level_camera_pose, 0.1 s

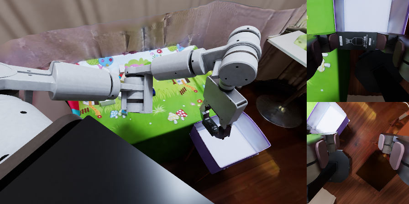R 550 314 23, 14 96 24, 82 3 -57, 101. L 277 622 335, 15 99 4, 34 -2 -94, 68. Base. Head 34 53. Camera 710, 0 79 61, 100 0 0
R638578256514596524582503443101 L569656334515599504534498406068 B500500500 E500500

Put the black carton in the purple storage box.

L575662327516599505533499406031 B500500499
